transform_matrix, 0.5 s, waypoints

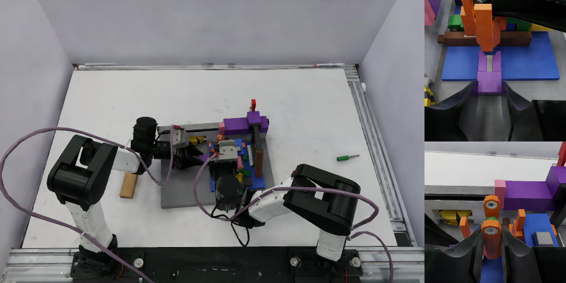R 302 -16 137, 100 7 0, 7 -100 3, 20. L 308 50 71, 5 -98 -20, -100 -5 0, 28. Camera -168 9 954, 52 0 -86, -1 -100 0
right matrix: 0.002 0.071 0.997 0.302 0.026 -0.997 0.071 -0.016 1.000 0.026 -0.004 0.137; gripper: 0.020
left matrix: 0.011 -0.999 0.051 0.308 -0.200 -0.052 -0.978 0.050 0.980 0.001 -0.200 0.071; gripper: 0.028

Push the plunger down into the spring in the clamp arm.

right matrix: 0.002 0.070 0.998 0.301 0.025 -0.997 0.070 -0.016 1.000 0.024 -0.003 0.137; gripper: 0.000
left matrix: 0.003 -0.999 0.054 0.309 -0.192 -0.054 -0.980 0.050 0.981 -0.007 -0.192 0.072; gripper: 0.000
